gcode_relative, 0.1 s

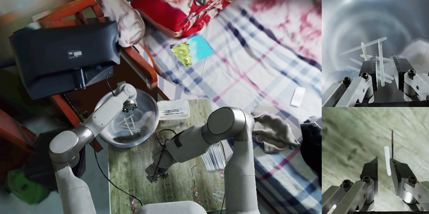R 296 12 74, -5 7 -100, 74 67 1, 19. L 654 155 128, 16 5 -99, 27 -96 0, 18. Camera 75 16 1336, 44 -3 -90, -6 -100 0

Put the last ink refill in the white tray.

T1 G91 G1 X0.3 Y3.4 Z-0.4 A0.0 B0.0 C0.0 S19.5
T2 G91 G1 X0.0 Y0.0 Z0.0 A0.0 B0.0 C0.0 S19.4
